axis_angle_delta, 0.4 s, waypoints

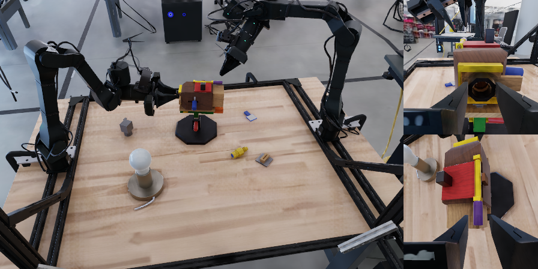R 154 -101 227, -24 60 -77, 91 -15 -40, 22. L 142 68 164, -18 -98 -3, -98 18 2, 28. Camera -659 95 726, 72 -11 -69, -15 -99 0

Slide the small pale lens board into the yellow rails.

right position: 0.0 0.0 0.0; rotation: -0.74 0.17 -0.65 0.1; gripper: 2.2
left position: 0.0 0.0 -0.1; rotation: 0.08 0.67 -0.74 0.6; gripper: 4.0
